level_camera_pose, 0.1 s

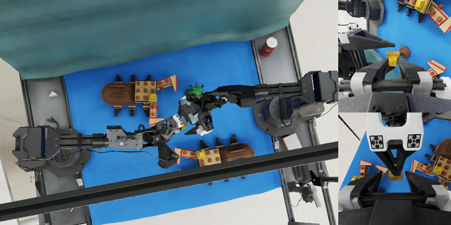R 50 1142 195, -57 75 -34, -48 4 88, 55. L 29 1137 188, 64 69 32, -59 72 -36, 20. Camera 1399, 0 98 21, 100 0 0
R512786299443575466452504588055 L507784297564569532441572464020

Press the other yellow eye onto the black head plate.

R519778302444575467451502587055 L507783297565569532442573463000
